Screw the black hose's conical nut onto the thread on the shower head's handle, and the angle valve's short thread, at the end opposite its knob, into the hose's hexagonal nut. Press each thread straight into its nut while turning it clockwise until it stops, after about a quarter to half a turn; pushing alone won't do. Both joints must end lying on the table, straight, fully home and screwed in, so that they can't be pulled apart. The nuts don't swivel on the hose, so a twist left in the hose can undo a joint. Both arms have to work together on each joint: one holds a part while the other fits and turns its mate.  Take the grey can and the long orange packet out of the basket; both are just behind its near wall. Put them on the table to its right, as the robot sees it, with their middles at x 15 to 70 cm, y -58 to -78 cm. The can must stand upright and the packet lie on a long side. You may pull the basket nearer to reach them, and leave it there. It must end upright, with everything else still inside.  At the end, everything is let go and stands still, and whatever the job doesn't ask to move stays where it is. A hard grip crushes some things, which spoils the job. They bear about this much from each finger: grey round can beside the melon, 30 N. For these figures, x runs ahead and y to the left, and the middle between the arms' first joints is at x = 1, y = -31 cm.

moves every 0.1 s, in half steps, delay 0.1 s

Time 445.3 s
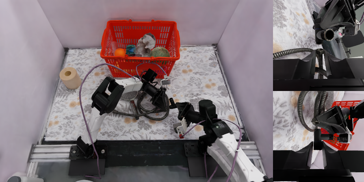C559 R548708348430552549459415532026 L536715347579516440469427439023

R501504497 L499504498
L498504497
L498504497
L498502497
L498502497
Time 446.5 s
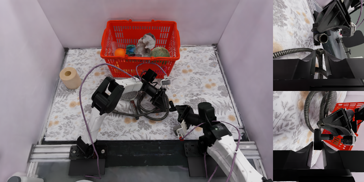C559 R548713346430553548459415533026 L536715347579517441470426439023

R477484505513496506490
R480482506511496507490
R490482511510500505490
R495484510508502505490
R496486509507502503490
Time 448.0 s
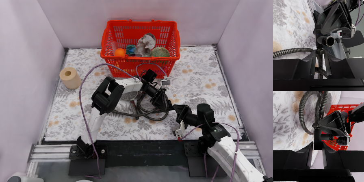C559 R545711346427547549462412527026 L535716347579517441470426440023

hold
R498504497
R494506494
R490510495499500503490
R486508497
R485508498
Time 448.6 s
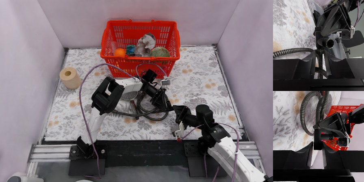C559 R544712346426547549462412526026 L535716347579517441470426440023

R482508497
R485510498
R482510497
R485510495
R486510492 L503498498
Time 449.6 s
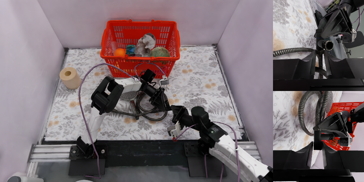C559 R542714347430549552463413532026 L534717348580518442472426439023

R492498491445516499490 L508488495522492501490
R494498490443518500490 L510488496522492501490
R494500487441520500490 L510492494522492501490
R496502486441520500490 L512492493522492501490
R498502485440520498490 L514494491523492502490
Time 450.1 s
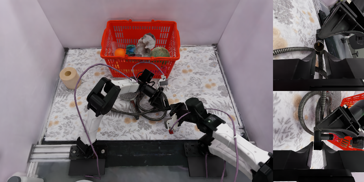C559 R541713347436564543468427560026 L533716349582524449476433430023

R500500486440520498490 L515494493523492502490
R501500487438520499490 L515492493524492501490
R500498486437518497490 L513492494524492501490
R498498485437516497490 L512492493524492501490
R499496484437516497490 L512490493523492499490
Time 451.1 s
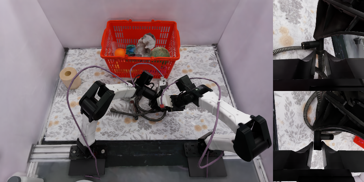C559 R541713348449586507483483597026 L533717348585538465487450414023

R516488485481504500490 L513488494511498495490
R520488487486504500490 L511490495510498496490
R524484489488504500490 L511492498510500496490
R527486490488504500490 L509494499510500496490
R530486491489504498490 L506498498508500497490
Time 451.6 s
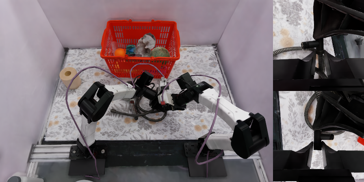C559 R542712348447585504484486598026 L535715348586538466487452413023

R527486490489504498490 L503498498506500498490
R522488491491504496490
R521490489491504496490 L498502497
R520492490492504495490 L498504497
R520492490492504495490 L498504497
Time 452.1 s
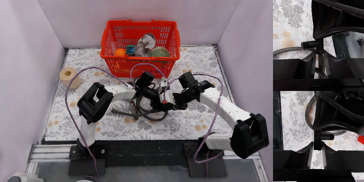C559 R543711348446584503485487598026 L535715348587538468487455412023

R520492490492504495490 L498504497
R520494490492502495490 L496504498
R517496489492502495490 L495508496
R514500489494502494490 L493510497
R512504490495502492490 L491514496496500505490
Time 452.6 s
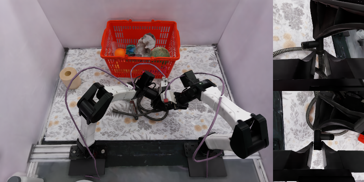C559 R544710348445584502486488598026 L536713348587537468486457411023

R512504490496500493490 L491514496494500506490
R512504493496500493490 L491514496494500506490
R510504494497500495490 L491514496494500506490
R508504495497502495490 L490514499494500506490
R508504495 L490514499494500506490
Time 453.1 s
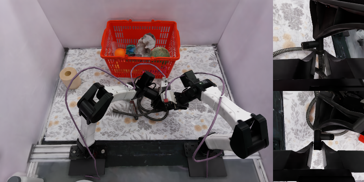C559 R544710347446584502486488598026 L536713348587537468485457411023

R508504495 L490514499494500506490
R508504495 L490514499494500506514
R508504495 L490514499494500506511
R508504495 L490514499494500506511
R496500498 L492510503493496504500
R488496500500496504490 L497508507495496503500
R487496501502496506490 L500508507
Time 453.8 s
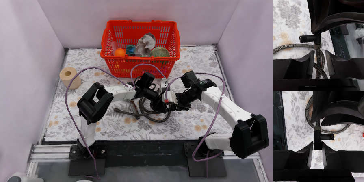C559 R547711346451587501488491599026 L535714346586538466484456412034

R491506496500500512490 L495498510497496502500
R494514490501504516490 L489488516495496503500
R501534478501508528490 L481478526494492509500
R506550468500514538490 L476466537490488511500
R511552462499516543490 L479464542489480516500
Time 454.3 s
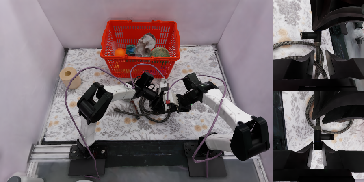C559 R549714345447585503491491599026 L533715347585540465487452413034

R509548466500514545490 L480470539488476522500
R513538468500512545490 L478482533483470530500
R519532467499510543490 L478490533479464534500
R522528467498508542490 L476496534479460537500
R522526464499506539490 L474496538480458539500
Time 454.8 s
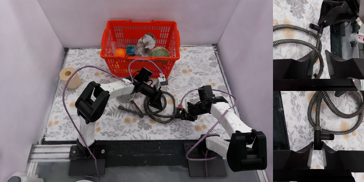C559 R557723339432573512510493599026 L529713350582548470504442419034

R510528460497500537490 L474494538480456539500
R499528458496498535490 L472492539482456540500
R487528461498494534490 L469492536482456540505
R481526467500494533490 L466492536482454540505
R477518467498494527490 L463492535484454538505
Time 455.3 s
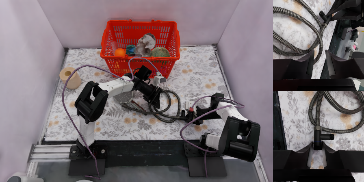C559 R563729338422561517517494598026 L524714353574564479537435434038

R475514468497494518490 L462490534484454538500
R478510469498494511490 L461488532487454539500
R478508469494496509490 L461486532487454539500
R478508469492496510490 L457486530488452541500
R480508468492496510490 L453486530488452541500
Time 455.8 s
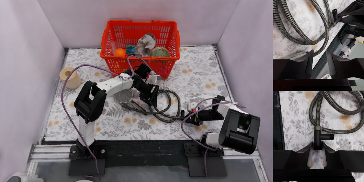C559 R563730338420557518517492598026 L518715355562577485564439453039

R481508470491496508490 L450486529490450540500
R486506474490498506490 L447486529491450541500
R492506479490498504490 L446484527492450540505
R495504484491498501490 L445480525493452542505
R497504488493498500490 L442480525495452541505
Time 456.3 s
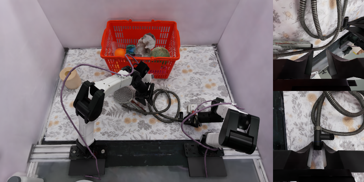C559 R561731336417553517517494598026 L510714356546588490585453477044

R499502487494498499490 L440478524496450543500
R500502488494500499490 L436480522496450543500
R501502490494500499490 L435478520497450544500
R501502494 L432474520500450545500
R502502496 L429472519502450544500
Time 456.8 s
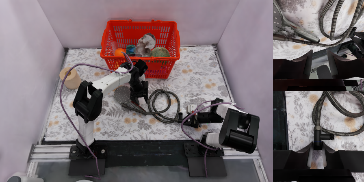C559 R560731334417553516516496599026 L502713357529595493596471499045

L442478518504462536500
R503502501 L444480516505464535500
R504502502 L448482519506468532500
R504502502 L452484518507470529500
R504502502 L459492521507474526505
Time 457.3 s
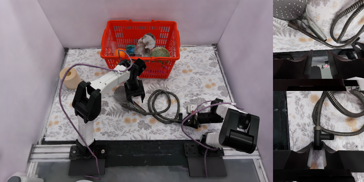C559 R560731334417553515516497599026 L495711357512599494598489519045

R504502502 L465500522507478522505
L471504525507482519500
R504502502 L475510528509484518500
L477514527509486518500
L478516526506486517500
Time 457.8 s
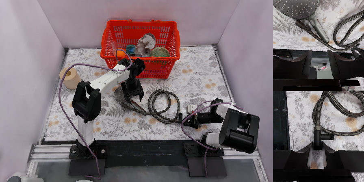C559 R560731334417553515516497599026 L492711358507600496596494526049

L479516523505488516500
L481514522504490514500
L481514519504492514500
L481514519504494514500
L481514519504494514500
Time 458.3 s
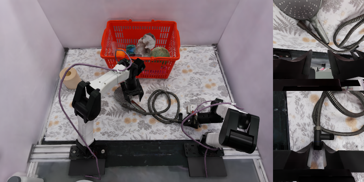C559 R560731334417553515516497599026 L492711359506600497596496529049

L483514518503494512500
L485512517502494511500
L490506514503496508500
L495498508
L499496503
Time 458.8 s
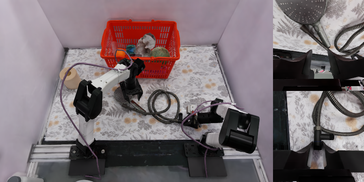C559 R560731334417553515516497599026 L490713362500600499595500531049

hold
L502498496
L502500496
L502500496
L503500498
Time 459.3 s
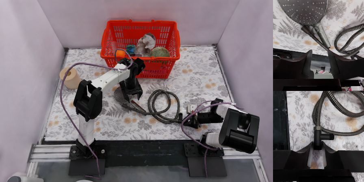C559 R560731334417553515516497599026 L489713362500600499595501532049

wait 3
L502506499499490498500
L501512502499480498500
L502522503499466498496
L501532502499456498500
L499540503499448498494
L500540507499442498500
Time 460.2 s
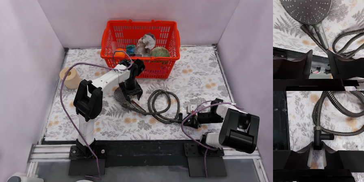C559 R560731334417553515516497599026 L490715361499600498590502544046

L501538513502448496495
L501538513502454496500
L501544509502468496500
L500548507502478496500
L500550504502486496500
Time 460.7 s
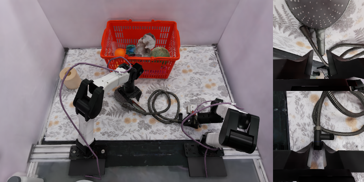C559 R560731334417553515516497599026 L490723363499600498575502566041

L498548504501492497500
L498544504501494497500
L497542502
L494540499
L494538499
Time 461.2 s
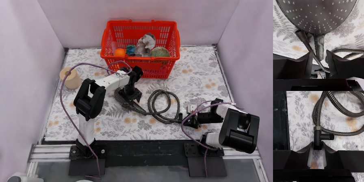C559 R560731334417553515516497599026 L491729363500600500574500568041

L492536498
L492532498
L491530496
L491528494
L491526494
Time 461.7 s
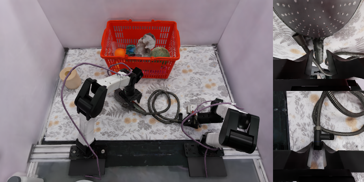C559 R560731334417553515516497599026 L491731364501600501573499568041

L490522492
L490520492
L490518492
L490518492
L490518492
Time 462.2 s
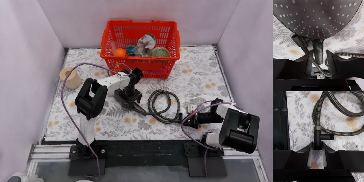C559 R560731334417553515516497599026 L491732364501600501573499568041

L491516494
L495510496
L498504497
L498502497
L498500497498500501460
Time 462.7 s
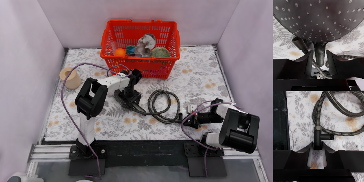C559 R560731334417553515516497599026 L490734363501600499572500569041

L498500497498500501460
L499500498498500501469
L499500498498500501469
L500500500500500500469
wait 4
L496496505500498500490
L490492511500494500490
R500492500 L480484520500486500490
R500486500 L472474530501480502490
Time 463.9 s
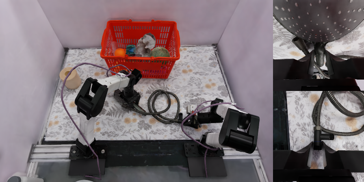C559 R560731334417553515516497599026 L489734364501600499572500570031

R504476500 L463458535503478505490
R507468500500504500490 L461440536507480507490
R512468497499510503490 L451426535511484510490
R516470495498516508490 L436418533514486510490
R506472494499514513490 L445428525513490509490
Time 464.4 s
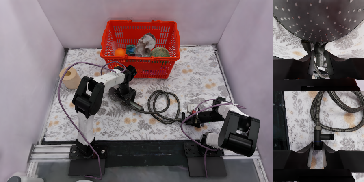C559 R564730335421559517517495598026 L482732368499600497562504578031

R501474497501514516490 L434428518514492508490
R498476501502512518490 L427436516516494506490
R502478503503516517490 L414440514518494505490
R497478502502514518490 L426452507513496506490
R493482504503510517490 L421460503511498507490
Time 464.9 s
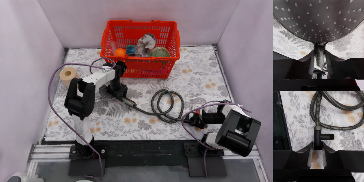C559 R570730334423560523526496596026 L468724371496600499553503585031

R490486504503508517490 L423464502511500507490
R490490504503510517490 L412466499510500508490
R489490505504510514490 L421464505511498507490
R489494505506508513490 L429462507514500508490
R487496506506506513490 L442466501511504507490
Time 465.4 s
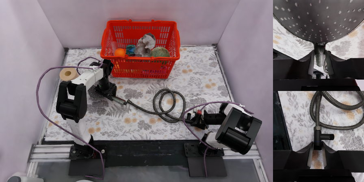C559 R571730334423559524529497596026 L454722371494600500547503588031

R487498506506506513490 L448470500511504507490
R487500506506506513490 L452470502511504507490
R487500506506506510490 L457472503510504508490
R487502506506506510490 L464472504511504507490
R487502506506506510490 L467472504511504507490
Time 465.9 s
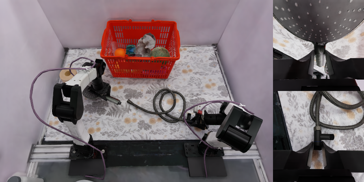C559 R571730333423558525529498596026 L447721371494600500546503589031

R486502504506506510490 L469472503511504507490
R486502504506506510490 L470470505511504507490
R486502504506506510490 L470472505510504508490
R486502504506504510490 L474474504510504508490
R486500504506504510490 L481474503510506508490
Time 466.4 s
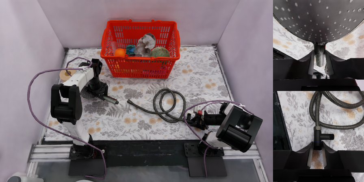C559 R571731333423558526530498595026 L443721371493600501545503589031

R486498504505504508490 L485474502509506506490
R487496506505504508490 L487474501509506506490
R488494507505504508490 L488474503510504505490
R489492509505504508490 L488474503510504505490
R491492508505504508490 L489476502509504506490
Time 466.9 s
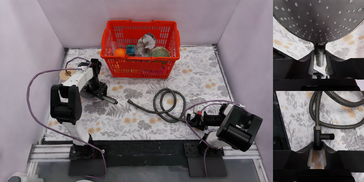C559 R570732333423557527531498595026 L443720371493600502546502589031

R493492507504504507490 L491486501505502504490
R493492507504502507490 L496498500
R494492506503502505490
R496492505
R496492505
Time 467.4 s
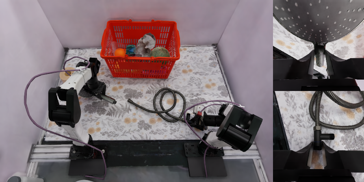C559 R570732334422556528532496595026 L441717370491599504547501588031

R497492502
R497494502
R497494499
R497494499
R497494499
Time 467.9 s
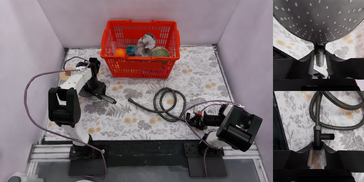C559 R570732334422555529532496595026 L441717370490599504547501588031

R497496499
R496496498
R496496498
R498496497
R498496497
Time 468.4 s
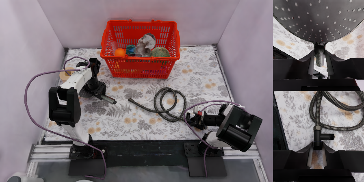C559 R570732335422555530532495594026 L441718370490599504547501588031

R498498497
hold
hold
hold
hold
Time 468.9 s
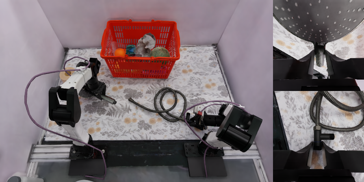C559 R569731334421554529532496594026 L441718370490599504547501588031

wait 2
R501502502
R501506502
R501508502500500500506
R501510502
R502510503502500499514
R502510503502500496511
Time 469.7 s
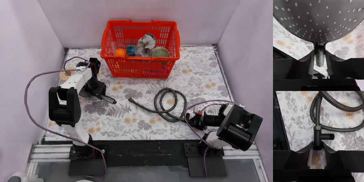C559 R569731334420553529533498594027 L441718370490599504547501588031

R506508501501500494510
R509508499499498491500
R511494498499500491500
R511478498498500489500
R499454503498500489500
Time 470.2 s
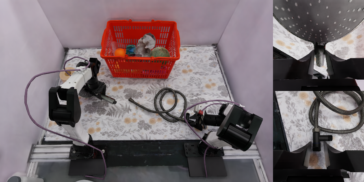C559 R568729335420551531534496594037 L441718370490599504547501588031

R486438504495500492500
R458436508489496490508
R435442510483496487508
R423466516479500482507
R429484533479508475500
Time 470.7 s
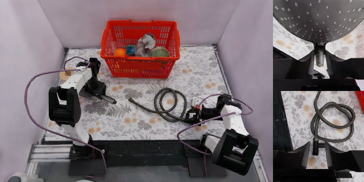C559 R557714336419553524524494597045 L442718371491599504547501588031

R448502552482518469500
R453512572491528463500
R454512588503534460500
R445510596513536461500
R464502596518536469500
